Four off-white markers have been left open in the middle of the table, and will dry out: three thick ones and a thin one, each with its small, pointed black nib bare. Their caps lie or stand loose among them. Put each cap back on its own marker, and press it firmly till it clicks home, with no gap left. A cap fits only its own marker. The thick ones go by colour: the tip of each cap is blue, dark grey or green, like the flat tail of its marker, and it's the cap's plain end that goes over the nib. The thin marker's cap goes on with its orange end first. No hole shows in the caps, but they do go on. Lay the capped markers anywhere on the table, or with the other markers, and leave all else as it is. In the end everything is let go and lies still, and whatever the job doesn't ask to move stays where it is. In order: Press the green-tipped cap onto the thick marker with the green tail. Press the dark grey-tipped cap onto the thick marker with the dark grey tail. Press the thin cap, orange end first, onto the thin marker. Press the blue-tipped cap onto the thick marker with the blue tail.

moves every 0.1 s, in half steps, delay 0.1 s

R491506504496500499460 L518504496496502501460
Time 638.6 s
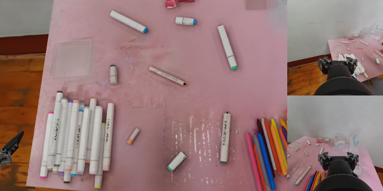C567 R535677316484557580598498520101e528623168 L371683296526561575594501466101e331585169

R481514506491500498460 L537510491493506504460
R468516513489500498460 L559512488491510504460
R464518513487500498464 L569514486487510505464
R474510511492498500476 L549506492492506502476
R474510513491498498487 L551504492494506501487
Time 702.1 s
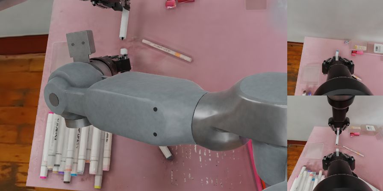C567 R429710337500585553600500500013e511618267 L429709368500598517600500501014e381582300

hold
R500500500
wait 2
R500500498 L498502500500490500490
R500498500502504500490 L500504500498482500490
L505504497498488498490
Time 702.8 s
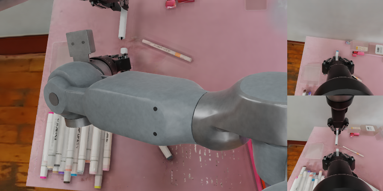C567 R430709337501584554600499499013e511618267 L428709368498599517600501505014e381582300

R496502499 L505500497
R497500505 L501500494e486512493
R500500508 L504500491e484514493
R498498511 L507502486
R498496513 L506500489
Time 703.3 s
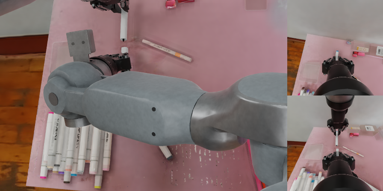C567 R430710338501584554600499499013e510618267 L429709367498599517600501509014e380584299

R501494516 L502502487500504500490
R503494516 L504502487500510500490
R504496518 L505508485498514498490
R506500517504502501490 L505516483498516498490
R506502517 L503518485498512498490
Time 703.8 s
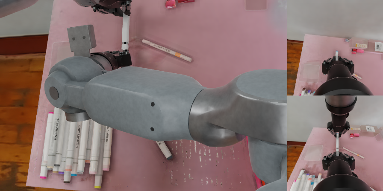C567 R430710340501585553600500499013e509617268 L429710365500599517600500501014e379584299

R507502517 L504520481496510499490
R509502516 L504522479494506499490
R509502516504504497490 L505524476494502501490
R510502518505504497490 L505524476
R510502518506504499490 L505524476
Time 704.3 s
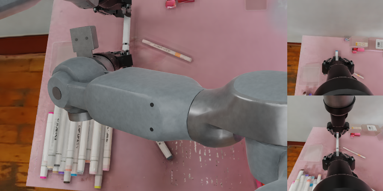C567 R430712340501584554600500499013e509618268 L429712365500599517600500497014e380585299

R510502518 L505524476
R510502518 L506524478
R507502515 L505520483
R506500509502502500490 L503514485
R503500505 L500512490498502498490
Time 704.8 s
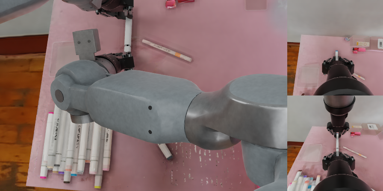C567 R430715340501584554600500498013e508618267 L429715365500599516600500497014e381586298

R503502505 L500510492
R501504504502500500490 L499510494500500500490e507494503
R501502504 L499508496e507494505
R503498505 L501504496
R503498505 L501504494
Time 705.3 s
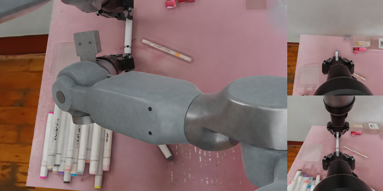C567 R430716340501584554600500499013e507619267 L429716365501599517600500496014e382586299

R503498505 L501504494
R503498505 L501504494
R503498505 L501504494
R503498504 L501504494
R503498504 L501504494
R503498504 L501504494
R501498504 L501502494
R501498504 L499502494
R501498504 L501504494
R503498504 L501502496
R503498504 L501502496
R504492509 L502502489
R507484517 L505500483496500501490
R508484519502502500490 L506502478
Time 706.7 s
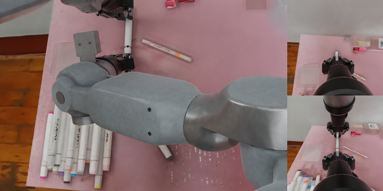C567 R430716340501584554600500499013e507619267 L429716365500599517600500497014e382586299

R511486522 L508506478496502499490
R506490517 L506508480
R508490519 L506510478496504499490
R508488519 L506510480496504499490
R507488517 L506508480
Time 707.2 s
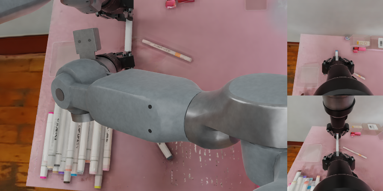C567 R430715341501584554600500498013e507618267 L429715364501599517600500497014e381585299

R505492513 L503508485
R502496510 L502506489496502501490
R501500506 L501506494498500500490
R501500504 L500506492
R500504500 L499506494
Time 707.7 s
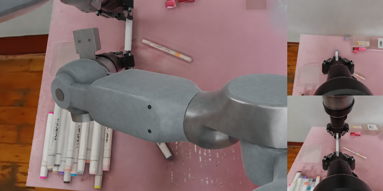C567 R430715341501584554600500498013e507618267 L429715365501599517600500497014e382585299

R497506496498498500490 L500506498500500500490
R499506496 L499506496
L499504496
L501504496
L501504496e507496503
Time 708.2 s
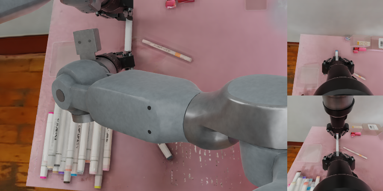C567 R430715341501584555600500499013e507619267 L429716365501599517600500497014e382586299

L501504496e507496503
L499504496
L499504496
L501504496
L501504496
L499504496
L499504496
L501504496
L501504496
R500496500500500500523 L499500496498500502523
R500492500500500500523 L499496496498500502523
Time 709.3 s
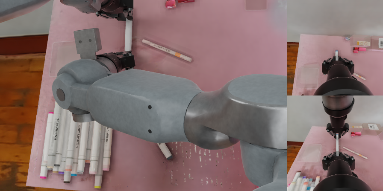C567 R430715341501584554600500499015e508618267 L429716364501599516600500497015e382584299

R497472496500500500519 L501474504500500500518
R492456489500500500506 L499454515502500500506
R487436476 L503428534
R488424462 L509418543
R485426456e530504488 L506420550
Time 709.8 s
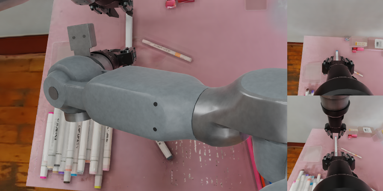C567 R432706339503584554600498497036e511617268 L429707365500599515600501496035e380580300

R483434458e524506487 L502430551
R485466468 L500458533e496492501
R489488484 L500480522e496502499
R494500493 L502494508
R494502493 L502494508
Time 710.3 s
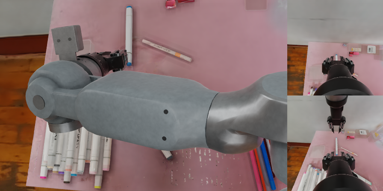C567 R431695333502584555600499498036e516617267 L429697372500599515600500496035e379575302

R493502493 L502492510
R493502493 L502492510
R495500495 L500494508
R495500497 L500494508
R496500499 L499496504
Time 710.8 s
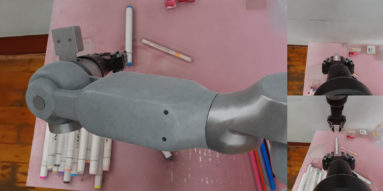C567 R431695333502584554600499498036e516617267 L429697372500599516600500496035e379575302

hold
hold
hold
hold
hold
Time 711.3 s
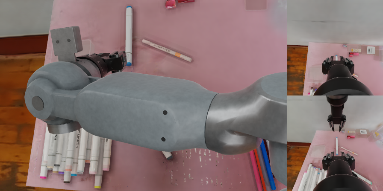C567 R430695333501584554600499498036e515617267 L429696373500599516600500496035e379575302

hold
hold
hold
hold
hold
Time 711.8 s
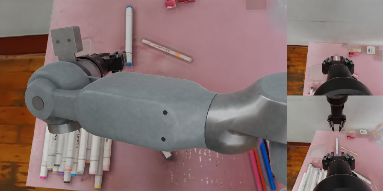C567 R430695333502584554600499498036e515617267 L429696372500599516600500496035e379575302

hold
hold
hold
hold
hold
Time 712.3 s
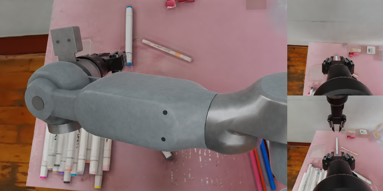C567 R430695333502584554600499498036e515617267 L429696373500599516600500496035e379575302

done
